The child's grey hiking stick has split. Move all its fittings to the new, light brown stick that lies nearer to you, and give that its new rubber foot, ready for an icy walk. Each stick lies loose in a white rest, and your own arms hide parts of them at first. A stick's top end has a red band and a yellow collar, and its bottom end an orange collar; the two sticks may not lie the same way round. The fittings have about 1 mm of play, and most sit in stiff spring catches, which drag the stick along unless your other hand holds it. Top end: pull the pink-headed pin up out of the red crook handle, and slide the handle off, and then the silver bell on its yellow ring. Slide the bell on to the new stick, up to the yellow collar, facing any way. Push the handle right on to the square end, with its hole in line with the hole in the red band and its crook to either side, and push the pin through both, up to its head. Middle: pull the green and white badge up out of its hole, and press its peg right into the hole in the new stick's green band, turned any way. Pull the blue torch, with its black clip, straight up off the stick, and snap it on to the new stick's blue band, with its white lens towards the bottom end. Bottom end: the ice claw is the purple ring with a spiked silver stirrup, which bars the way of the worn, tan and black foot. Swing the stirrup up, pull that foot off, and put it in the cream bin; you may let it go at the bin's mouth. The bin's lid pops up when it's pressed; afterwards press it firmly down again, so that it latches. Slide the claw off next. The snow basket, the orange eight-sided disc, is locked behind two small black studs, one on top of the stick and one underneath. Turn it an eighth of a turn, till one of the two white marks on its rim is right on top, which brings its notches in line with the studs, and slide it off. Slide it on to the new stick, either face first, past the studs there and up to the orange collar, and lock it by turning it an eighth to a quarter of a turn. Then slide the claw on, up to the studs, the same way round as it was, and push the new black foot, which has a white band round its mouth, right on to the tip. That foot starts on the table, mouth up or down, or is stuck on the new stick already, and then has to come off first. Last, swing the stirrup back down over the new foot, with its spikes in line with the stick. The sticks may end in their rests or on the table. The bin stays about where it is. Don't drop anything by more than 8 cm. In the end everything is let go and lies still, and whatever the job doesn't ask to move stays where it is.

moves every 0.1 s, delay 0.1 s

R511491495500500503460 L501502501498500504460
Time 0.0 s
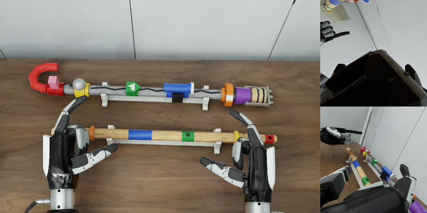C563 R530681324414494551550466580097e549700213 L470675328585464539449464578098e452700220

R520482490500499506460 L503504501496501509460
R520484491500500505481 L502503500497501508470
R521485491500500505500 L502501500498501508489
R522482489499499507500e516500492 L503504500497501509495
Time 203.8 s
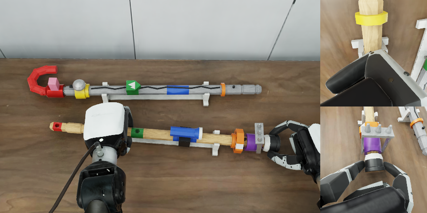C563 R566705330437574524517483597036e561697233 L483705336535593511512484598022e470693240

hold
hold
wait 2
R500500500500500500526
R500500500500500500526
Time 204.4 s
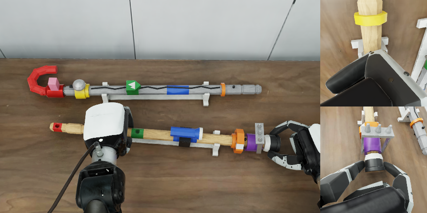C563 R566705330437574524517483597036e561697233 L483705336535593510512485598022e470693240

R500500500500500500521
R500500500500500500506
hold
hold
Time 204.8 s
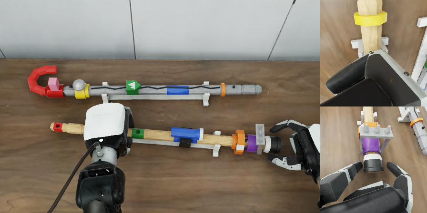C563 R566705330437574524517483597050e562697233 L483705336535593510513485598022e470693240

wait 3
R503493500
R507487500
R511475500501501497500
R514466500501501494500
R510460501503502489460
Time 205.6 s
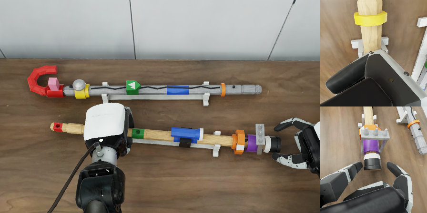C563 R568698329439576523516484597050e564696235 L483705336535593510513485598022e470693240

R506458502505502484460
R494461502505502482467
R487466503504501482490
R476475503503501482500
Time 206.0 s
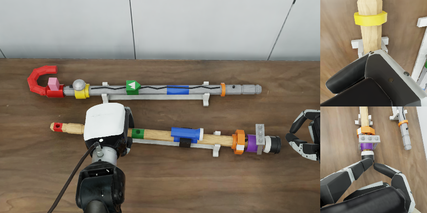C563 R570685329460587528516477596000e564694240 L483705336535593510513485598022e470693240

R468483504502501482500
R461490504500500484500e457498512
R462494503500499487500e455497509
R467496503500499491500
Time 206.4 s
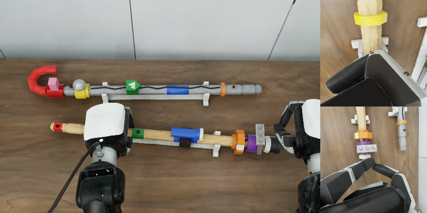C563 R561681331483594528514474596000e555693244 L483705336535593510513485598022e470693240

R475500502500499492500
R481502502500499492500
R485503501500500492500
R486504501500500494500e483499497
